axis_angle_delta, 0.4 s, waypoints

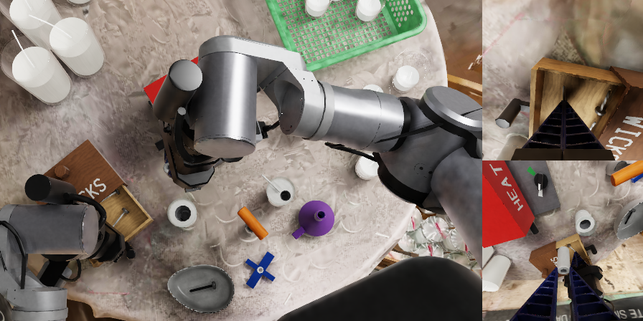R 376 61 197, 5 27 -96, -99 16 -1, 18. L 353 220 18, 1 -4 -100, 88 47 -1, 2. Camera 184 30 1044, 18 -8 -98, -41 -91 0

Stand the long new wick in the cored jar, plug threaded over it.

right position: 0.0 0.0 0.0; gripper: 0.0
left position: -0.1 0.0 1.9; rotation: 0.10 0.79 -0.61 0.2; gripper: 0.0
